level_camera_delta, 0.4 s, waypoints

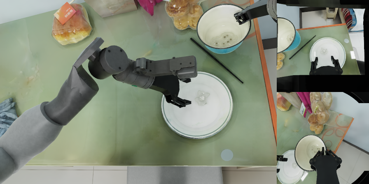R 104 576 411, -44 76 47, 82 13 55, 3. L -56 606 214, 57 82 -3, -6 0 -100, 59. Camera 695, -29 90 34, 95 31 0

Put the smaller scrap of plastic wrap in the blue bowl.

R500500500500500500497 L534550496500490499507
